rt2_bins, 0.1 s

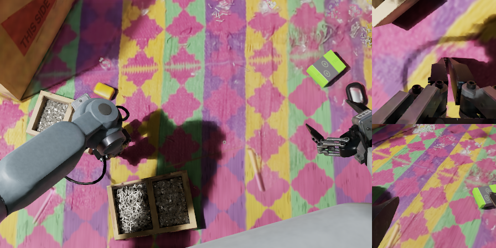R 302 -333 231, 80 21 -57, 26 -97 1, 101. L 386 127 11, 0 0 -100, 37 -93 0, 6. Camera 107 27 1183, 25 -7 -96, -27 -96 0

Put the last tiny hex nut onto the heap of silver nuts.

0 128 128 128 128 128 128 0 128 128 128 128 128 128 255
